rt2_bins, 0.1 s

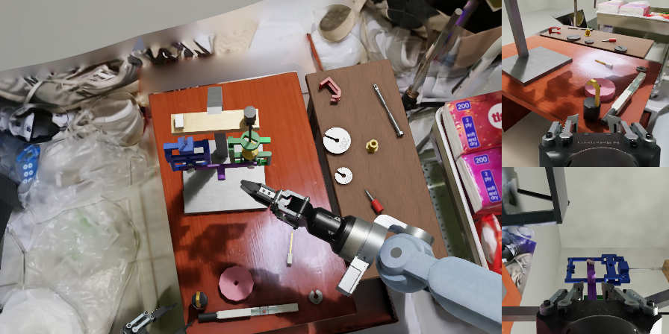R 418 -27 238, 57 82 0, 0 0 100, 26. L 237 122 45, 48 -72 -50, -83 -56 0, 44. Camera 108 6 1352, 30 -4 -95, -13 -99 0

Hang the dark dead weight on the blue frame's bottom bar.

0 128 128 128 128 128 128 189 129 126 127 128 128 128 146
